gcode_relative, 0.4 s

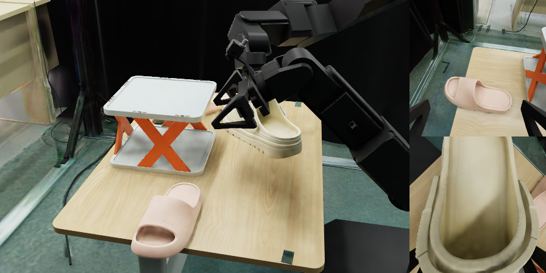R 408 60 189, -18 47 -87, 75 63 19, 87. L 462 276 286, 83 14 -53, 17 -99 0, 99. Camera 321 1030 653, 19 -85 -48, -98 -22 0

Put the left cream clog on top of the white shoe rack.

T1 G91 G1 X43.9 Y-58.0 Z64.3 A-0.9 B-0.1 C-31.2 S70.2
